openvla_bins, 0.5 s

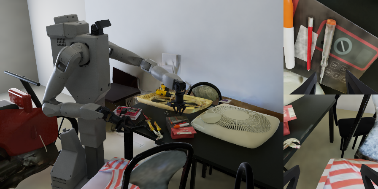R -69 222 1637, 87 47 -16, -34 34 -87, 89. L 275 140 1869, -1 95 31, -57 -26 78, 41. Camera 907, 0 -94 -34

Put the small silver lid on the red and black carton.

128 128 128 128 128 128 254 89 118 154 122 70 115 177
